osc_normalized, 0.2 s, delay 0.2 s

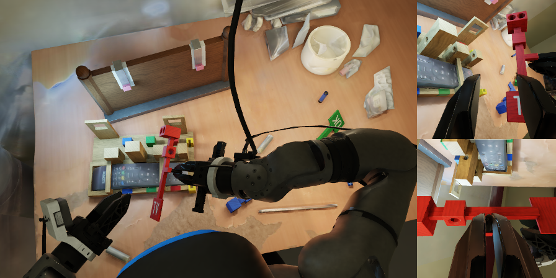R 232 -21 159, 52 59 -62, -82 55 -17, 6. L 232 88 146, 52 -82 -23, -46 -50 74, 32. Camera 90 -14 687, 32 -14 -94, -40 -92 0

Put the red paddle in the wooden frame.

[-0.002, 0.002, -0.010, 0.005, 0.005, -0.008, 1.00, -0.008, -0.027, -0.013, -0.034, 0.030, -0.015, 0.22]
